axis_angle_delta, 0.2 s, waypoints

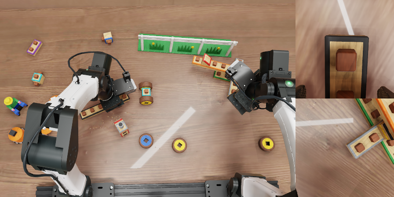R 294 -262 167, 36 4 -93, 62 -76 20, 78. L 330 150 23, 10 -25 -96, -92 -39 0, 59. Camera 20 38 903, 33 -1 -94, -2 -100 0

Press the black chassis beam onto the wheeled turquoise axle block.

right position: 0.0 0.0 0.0; gripper: 7.8
left position: -0.4 0.2 -0.7; rotation: 0.79 0.12 0.60 1.4; gripper: 5.7
